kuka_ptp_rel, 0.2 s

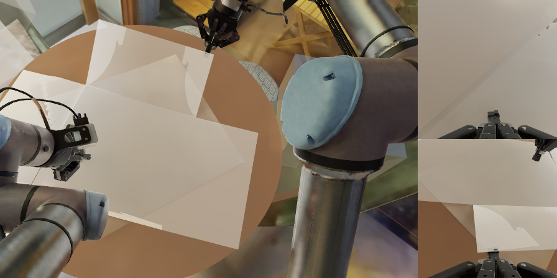R joints 76 -44 51 -73 -71 19, 716 -259 140, -30 41 -86, 62 77 15, 0. L joints 65 -68 120 -162 -104 94, 550 116 45, 18 -36 -91, 82 -46 34, 1. Camera 217 52 751, 36 -31 -88, -36 -91 18

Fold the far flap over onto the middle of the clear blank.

R: PTP_REL {A1 0.27, A2 -1.49, A3 1.54, A4 -0.13, A5 0.11, A6 0.25}
L: GRIP(0.0)
